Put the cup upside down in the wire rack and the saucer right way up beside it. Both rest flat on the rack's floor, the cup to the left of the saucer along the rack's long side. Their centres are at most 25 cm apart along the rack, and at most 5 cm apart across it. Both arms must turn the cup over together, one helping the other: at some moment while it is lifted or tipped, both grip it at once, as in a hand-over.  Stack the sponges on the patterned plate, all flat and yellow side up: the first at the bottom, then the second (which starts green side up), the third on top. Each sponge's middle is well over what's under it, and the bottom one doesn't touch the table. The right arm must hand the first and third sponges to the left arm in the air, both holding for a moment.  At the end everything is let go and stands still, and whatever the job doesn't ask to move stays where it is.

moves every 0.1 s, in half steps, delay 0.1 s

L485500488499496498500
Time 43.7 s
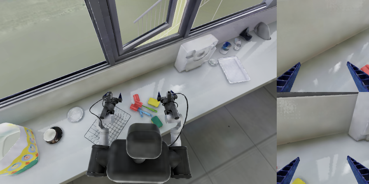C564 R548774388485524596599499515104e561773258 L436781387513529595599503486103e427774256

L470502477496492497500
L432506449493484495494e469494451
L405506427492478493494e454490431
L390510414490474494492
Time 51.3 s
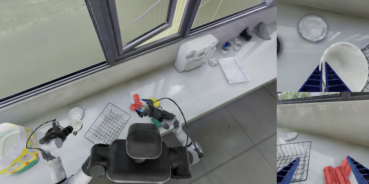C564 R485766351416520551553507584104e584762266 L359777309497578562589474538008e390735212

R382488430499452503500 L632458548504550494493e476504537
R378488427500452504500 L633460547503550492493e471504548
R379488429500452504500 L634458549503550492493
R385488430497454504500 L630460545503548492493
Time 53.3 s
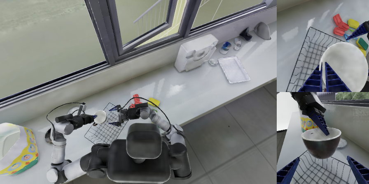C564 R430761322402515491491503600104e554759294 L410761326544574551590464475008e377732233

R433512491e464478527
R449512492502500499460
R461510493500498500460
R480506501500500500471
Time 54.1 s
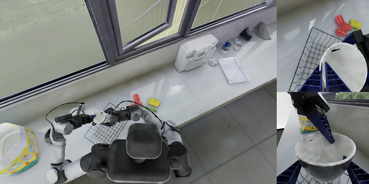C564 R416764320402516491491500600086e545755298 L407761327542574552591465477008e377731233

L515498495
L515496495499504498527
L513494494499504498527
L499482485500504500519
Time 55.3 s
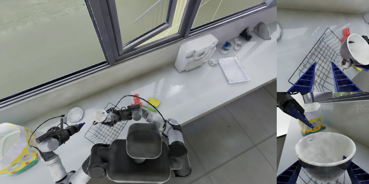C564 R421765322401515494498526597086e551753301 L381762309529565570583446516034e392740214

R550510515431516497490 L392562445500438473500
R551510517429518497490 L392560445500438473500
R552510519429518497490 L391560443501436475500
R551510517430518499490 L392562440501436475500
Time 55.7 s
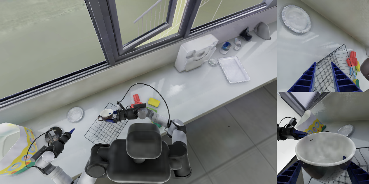C564 R430767325401515498509567574086e559753300 L361773299510561579559433544034e402745208

R552510519430518499490 L394562441500438473500
R551510517429518497490 L393560444500438473500
R552510519429518497490 L393560444503438474500
R551510517430520499490 L394562446503438474500
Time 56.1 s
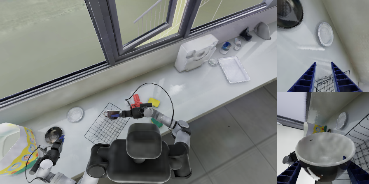C564 R441769330402517503518596520086e568752297 L335787286481561577513424563034e406749208

R551512517430522499490e539502480 L396562445500438473500
R550512515430522499490e538500478 L411566457500446478496
R552510514431522501490 L426570468502454481500
R551510517431522501490 L451580487501466484500
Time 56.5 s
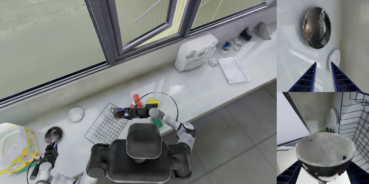C564 R451771333403521509517594471086e575752295 L318799277463564568478424560032e404751212

R550512515430522499490 L466584499501474488500
R550514515430522499490 L484570508500484491500
R549512513432522498490 L493550508500492496500
R544510512439520499490 L496524504
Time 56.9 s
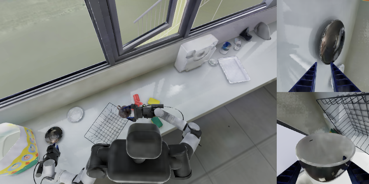C564 R461774337404527513508564424086e583747293 L312814277458566562462425555031e402755218

R538506510448518499490 L500508500
R528506506463512498490
R517502503479506499490
R506500499489502501490e504502494
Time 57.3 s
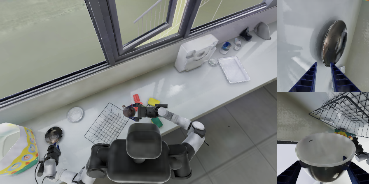C564 R468776339406532514498535406086e589742293 L311816278457566561461425554031e402755220

hold
hold
hold
hold
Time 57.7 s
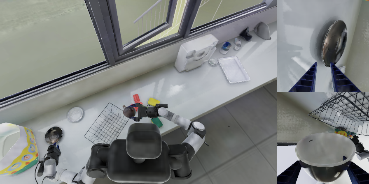C564 R469776339406532513498532405086e589742293 L311816278457567561462425554031e402755220

L493510504
L487520511
L482528527500500500490
L478534531499500498490
L482528527501500497490
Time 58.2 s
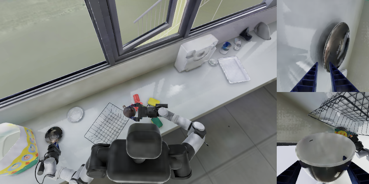C564 R469776339406532513498532405086e589742293 L308821281457567560462426555022e398755225

L488522521502498499494
L493514513502498499481
L496506511500500500483
L497502504500500500495
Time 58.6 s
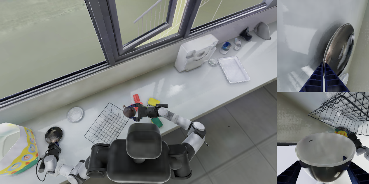C564 R469776339406532513498532405086e589742293 L306824284457567561461426554005e395755230

L503504501
L504504500
L504504500
L503486501
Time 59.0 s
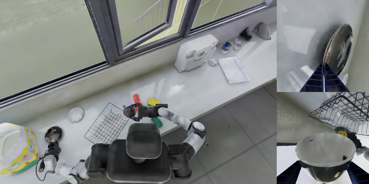C564 R469776339406532513498532405086e589742293 L305824284457567561461425554004e395755229

L502466499
L502432499
L498404501
L497416504
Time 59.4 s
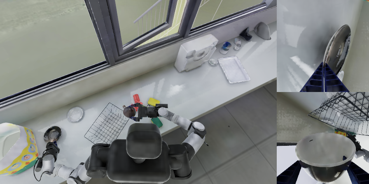C564 R469776339406532513498532405086e589742293 L306815283458568560459426554003e396754225

L496438502
L496468502
L495484503
L498494501
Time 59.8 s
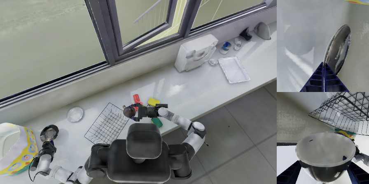C564 R469776339406532513498532405086e589742293 L306805284457567560461426555003e396751220

L498494501
L498496501
L498496501
L498496501
L498496501
L498496501
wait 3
L517496507500506500497
L535492512498510501497
L576488522497522499497
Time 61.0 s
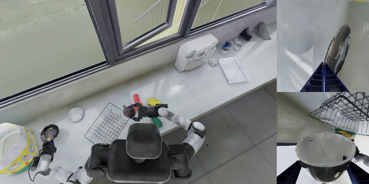C564 R469776339406532513498532405086e589742293 L308804285459567562462426556003e397751219

L610482532496532500497
L627478539496536500497
L635474542496538500497
L638474543494538501497
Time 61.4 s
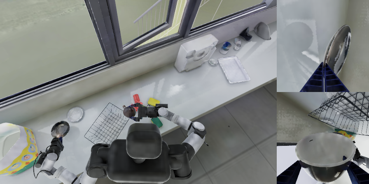C564 R469776339406532513498532405086e589742293 L331800291474569567476428565003e404752213

L637476541494538501497
L637476541496540500497
L639476540496538500497
L639476540496538500497
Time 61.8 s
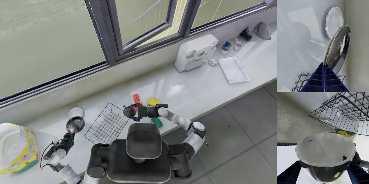C564 R469776339406532513498532405086e589742293 L359794300493572569495430572003e409751208

L639476540496540500497
L637476541496538500497
L637476541496538500497
L637476541496540500497
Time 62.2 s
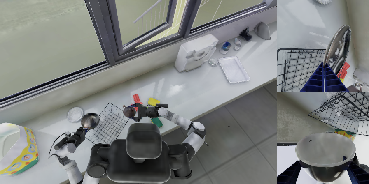C564 R469776339406532513498532405086e589742293 L391789309514575565518433573003e408751209

L635476542497540499497
L614496535497534499497
L592516528498528501497
L560546517497522499497
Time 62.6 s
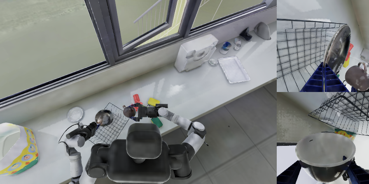C564 R469776339406532513498532405086e589742293 L412787315528576559534435568003e403753214

L537566511499518498497
L515564504499508498497
L510550502499504498497
L503526501
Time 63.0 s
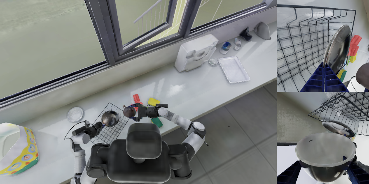C564 R469776339406532513498532405086e589742293 L419799317534577555541436565003e404756217

L504508503
L502500504
L502500504
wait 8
L505512497500492500497
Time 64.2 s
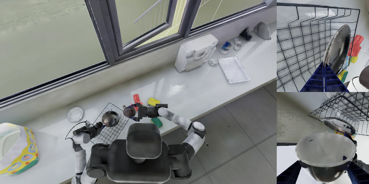C564 R469776339406532513498532405086e589742293 L419801317534577554541436565003e406757217

L509522496500486500497
L518544487499474498497
L520560486499462498497
L521558485498472496497
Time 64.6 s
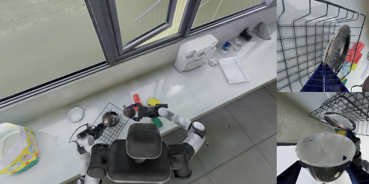C564 R469776339406532513498532405086e589742293 L420808317525576559531436570003e414759213

L515548490499484498497e517488476
L504542494498492501514e479480481
L504538491
L499530494
